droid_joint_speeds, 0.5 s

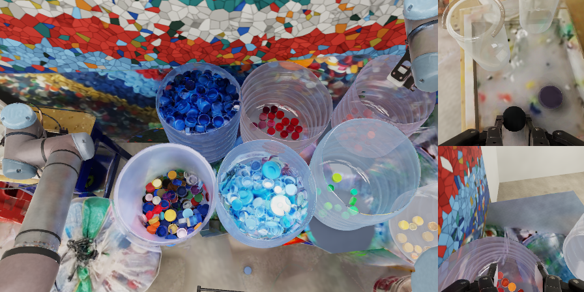R joints 71 -70 71 -95 -125 -98, 615 -611 370, -12 -56 -82, -98 20 0, 50. L joints 88 -42 68 -117 -74 -242, 778 558 45, 2 27 -96, 87 -48 -12, 29. Camera 299 41 1005, 37 -9 -92, -23 -97 0

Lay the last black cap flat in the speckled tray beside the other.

[0.00, 0.00, 0.00, 0.00, 0.00, 0.00, 0.43, 0.00, 0.01, -0.02, 0.01, 0.00, 0.00, 0.53]
